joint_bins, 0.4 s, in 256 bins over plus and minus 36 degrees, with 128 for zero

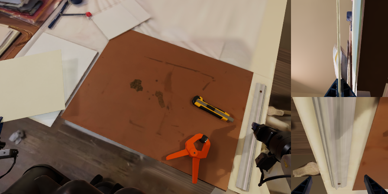R joints -104 -82 94 -94 89 -50 -58, 554 -270 75, 55 11 -83, -16 99 2, 63. L joints 64 27 29 -83 15 -67 134, 45 597 29, 96 28 9, 9 1 -100, 2. Camera 165 18 744, 35 20 -92, 54 -84 2

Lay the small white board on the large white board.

128 128 128 128 128 128 128 161 130 130 127 125 126 133 128 0
